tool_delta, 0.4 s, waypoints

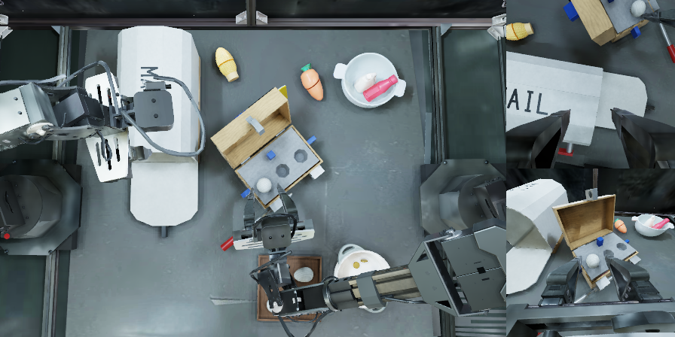R 31 753 38, -14 36 92, 99 -1 15, 45. L -177 612 121, 29 96 4, 18 -1 -98, 41. Camera 851, 1 99 11, 100 -1 0

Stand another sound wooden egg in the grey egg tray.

R521505466488483516501 L500500500500500500501
